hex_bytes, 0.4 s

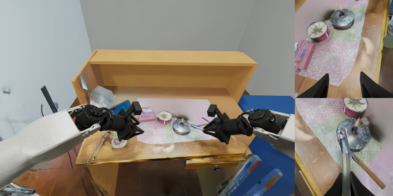R 249 482 404, -53 71 46, 55 -12 83, 11. L -32 452 390, 69 63 36, 35 14 -93, 43. Base. Camera 577, 0 61 79, 100 0 0

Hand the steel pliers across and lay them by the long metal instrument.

92668E90595382A62CFFF90A8398E171E82B931832800800800
